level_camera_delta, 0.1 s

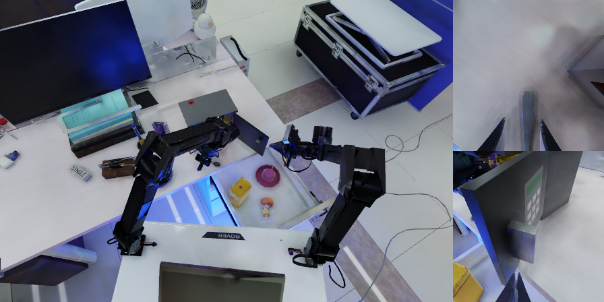R 198 788 478, -88 35 33, 36 0 93, 0. L -78 844 456, -37 92 15, 37 0 93, 29. Camera 873, 2 87 50, 100 -2 0

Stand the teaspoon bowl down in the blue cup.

R500500500500500500500 L499501500500499501501
